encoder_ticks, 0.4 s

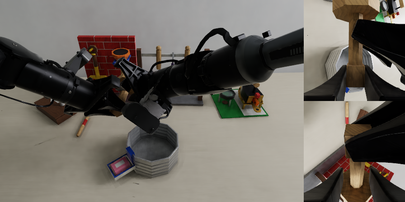R joints 34 113 -68 -71 -15 -49, 405 44 163, 55 65 -52, 2 62 79, 36. L joints -19 100 -59 -64 36 36, 358 65 154, 31 -65 -70, -22 -76 61, 22. Camera 5 -20 452, 78 1 -62, 0 -100 -2
2436,3339,1274,1237,1879,1490,36,1837,3188,1378,1322,2459,2461,22

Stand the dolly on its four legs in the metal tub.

2436,3339,1273,1237,1879,1489,0,1837,3188,1378,1322,2459,2461,0
